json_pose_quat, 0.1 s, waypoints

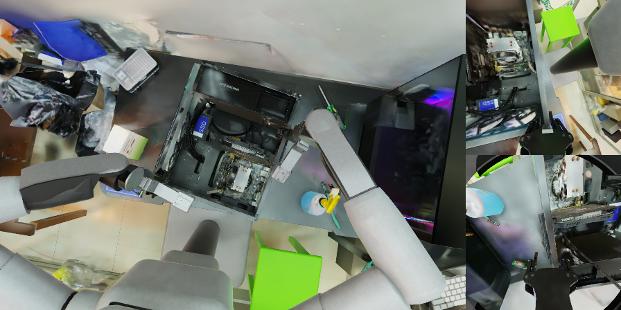R 469 -246 179, 4 3 -100, 37 93 4, 52. L 262 127 176, -11 -13 -99, -95 30 7, 24. Camera 338 -84 1028, 6 1 -100, 16 -99 0
{"right": {"position": [0.469, -0.246, 0.179], "rotation": [0.019, 0.190, 0.981, 0.017], "gripper": 0.052}, "left": {"position": [0.262, 0.127, 0.176], "rotation": [0.084, 0.592, -0.801, 0.019], "gripper": 0.024}}

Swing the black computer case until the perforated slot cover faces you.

{"right": {"position": [0.432, -0.262, 0.179], "rotation": [0.010, 0.209, 0.978, 0.000], "gripper": 0.049}, "left": {"position": [0.283, 0.151, 0.176], "rotation": [0.072, 0.559, -0.826, 0.011], "gripper": 0.023}}
